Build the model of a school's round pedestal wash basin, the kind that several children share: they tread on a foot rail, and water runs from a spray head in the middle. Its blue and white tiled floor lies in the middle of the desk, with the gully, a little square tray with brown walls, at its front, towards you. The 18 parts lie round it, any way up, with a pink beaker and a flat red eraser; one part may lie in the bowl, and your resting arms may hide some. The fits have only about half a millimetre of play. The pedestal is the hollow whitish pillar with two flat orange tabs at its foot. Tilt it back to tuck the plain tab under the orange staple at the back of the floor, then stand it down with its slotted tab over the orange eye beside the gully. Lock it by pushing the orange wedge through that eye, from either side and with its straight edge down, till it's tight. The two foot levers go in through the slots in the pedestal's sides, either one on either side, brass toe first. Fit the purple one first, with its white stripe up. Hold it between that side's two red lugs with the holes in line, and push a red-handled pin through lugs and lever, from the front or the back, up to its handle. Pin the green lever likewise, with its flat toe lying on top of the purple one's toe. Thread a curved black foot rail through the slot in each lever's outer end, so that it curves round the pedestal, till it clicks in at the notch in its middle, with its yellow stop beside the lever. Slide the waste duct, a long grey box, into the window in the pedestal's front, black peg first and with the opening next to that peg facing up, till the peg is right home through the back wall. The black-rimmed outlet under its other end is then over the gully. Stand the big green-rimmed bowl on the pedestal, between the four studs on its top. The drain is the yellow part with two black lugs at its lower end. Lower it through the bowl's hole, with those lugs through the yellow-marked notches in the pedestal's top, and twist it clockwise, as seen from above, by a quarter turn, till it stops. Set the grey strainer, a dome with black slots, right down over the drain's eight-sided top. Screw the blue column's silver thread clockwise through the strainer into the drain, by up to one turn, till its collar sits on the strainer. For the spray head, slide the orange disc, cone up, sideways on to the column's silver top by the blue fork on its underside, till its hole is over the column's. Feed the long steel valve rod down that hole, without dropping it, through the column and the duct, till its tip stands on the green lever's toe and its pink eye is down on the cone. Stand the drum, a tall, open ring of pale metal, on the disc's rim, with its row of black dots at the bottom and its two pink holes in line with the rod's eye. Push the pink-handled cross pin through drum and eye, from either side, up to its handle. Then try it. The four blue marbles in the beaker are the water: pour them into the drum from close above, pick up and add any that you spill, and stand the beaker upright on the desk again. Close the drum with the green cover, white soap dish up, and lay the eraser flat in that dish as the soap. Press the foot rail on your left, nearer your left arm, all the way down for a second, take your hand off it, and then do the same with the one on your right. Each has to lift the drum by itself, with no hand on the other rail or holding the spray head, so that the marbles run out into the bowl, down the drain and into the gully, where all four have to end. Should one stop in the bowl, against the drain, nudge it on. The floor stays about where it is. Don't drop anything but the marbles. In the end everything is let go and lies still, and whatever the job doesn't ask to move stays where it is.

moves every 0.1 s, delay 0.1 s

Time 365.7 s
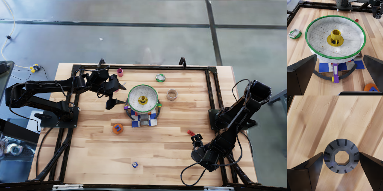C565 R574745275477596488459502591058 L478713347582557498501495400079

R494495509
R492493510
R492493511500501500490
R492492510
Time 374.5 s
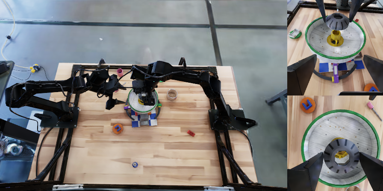C565 R502713348473596496490502599058 L478713347582557498501495400079

R497501501
R498502501
R499502500
R500504499
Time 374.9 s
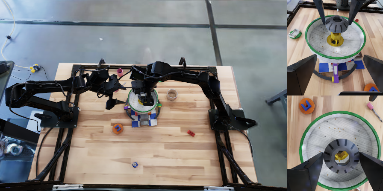C565 R501714348473596496490502599058 L478713347582557498501495400079

R500504499
R500504500
R500504500
R500504500
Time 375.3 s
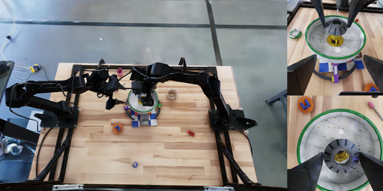C565 R501716348473596496490502599058 L478713347582557498501495400079

R500503499
R500502499
hold
hold
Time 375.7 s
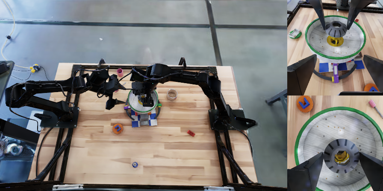C565 R501718348473596496490502599058 L478713347582557498501495400079

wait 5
R500502500
R500504500
R500505500
R500504500
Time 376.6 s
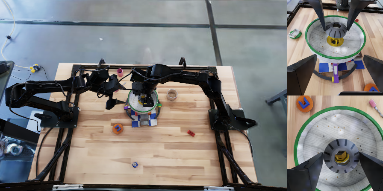C565 R502719348473596496490502599058 L478713347582557498501495400079

R499504500
R499504500
R500504500
R500505500
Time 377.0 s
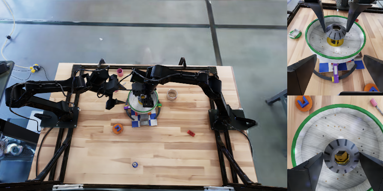C565 R502720348473596496490502599058 L478713347582557498501495400079

R500504500
R499504500
R500505500
R499504500
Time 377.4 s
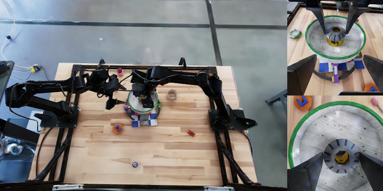C565 R502722348473596496490502599058 L478713347582557498501495400079

R500505500
R499505500
R499504500
R500502500
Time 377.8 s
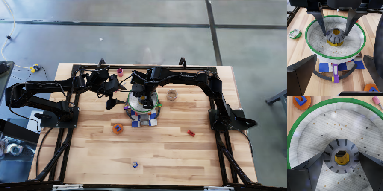C565 R501724348473596496490501599058 L478713347582557498501495400079

R500502500
R500502500
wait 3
R500500500
R500500500
hold
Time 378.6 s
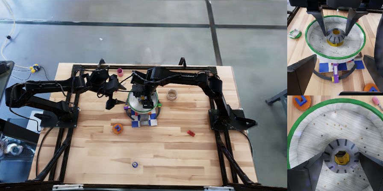C565 R501724348473596496490501599058 L478713347582557498501495400079

hold
R500500499500500500514 L499501495501501501500
R500500500500500500509 L498501491
R500500500500500500507 L498503487502501501500
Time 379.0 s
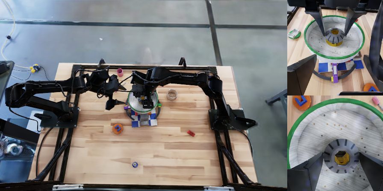C565 R502724348473596496490502599066 L478713345582557497499496400079

L498505486
L498505485501502501500
L498504486
L499502491501501501500
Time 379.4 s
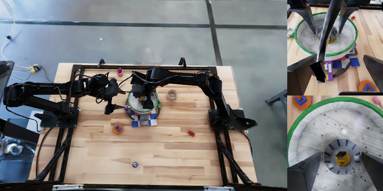C565 R501724348473596496490502599066 L477715339581558496497497400079

R500498500 L499503491501501501500
R501497500 L499504489501501501500
R501495500 L499505486
R502495500 L499505486501501501500
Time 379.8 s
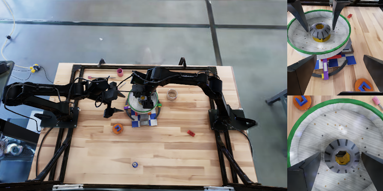C565 R502723348473596496490501599066 L477716334580560496496499400079

R502496500 L499505486501502501500
R501497501 L500504489
R502494500 L500503490
R504493501500499501500 L500504489501500501500
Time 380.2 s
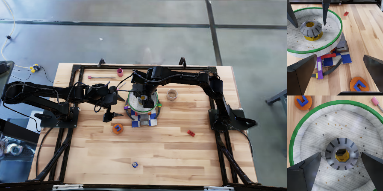C565 R502721347473596496490501599066 L476718330580560495494500400079

R504491501500499502500 L500506486
R505492501499499502500 L500505486501501501500
R504491501499499502500 L500506486
R504492501500499502500 L500505487501501501500
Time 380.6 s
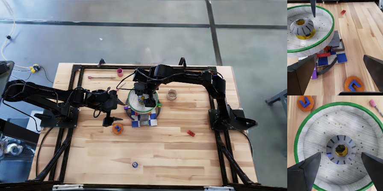C565 R504718348470595495489502599066 L476720324579561495493501400079

R504493501500498504500 L500506487
R505497502499498505500 L501504486500502501500
R505498502498498506500 L501505486
R505498503498498506500 L501505486
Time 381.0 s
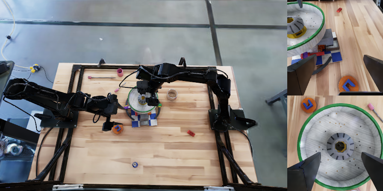C565 R506716348464593493487502599066 L476722318578562494490502400079

R505498502499498506500 L502504486501501501500
R504498502499498505500 L501505487
R504499502499498505500 L502503487
R505499502498498506500 L502504486500501500500
